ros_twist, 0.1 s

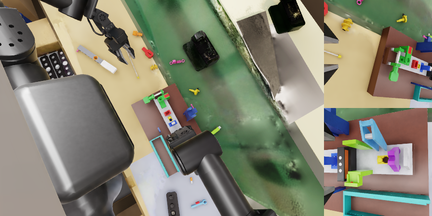R 270 -65 147, 1 25 -97, -100 2 0, 71. L 239 334 151, 16 -59 -79, -97 -26 0, 33. Camera 192 -67 973, 8 16 -98, 88 -48 0

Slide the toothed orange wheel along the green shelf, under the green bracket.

right_twist: {linear: {x: -0.004, y: -0.002, z: 0.033}, angular: {x: -0.01, y: 0.07, z: -0.29}}
right_gripper: {position: 0.071}
left_twist: {linear: {x: 0.000, y: 0.000, z: 0.000}, angular: {x: 0.00, y: 0.00, z: 0.00}}
left_gripper: {position: 0.032}
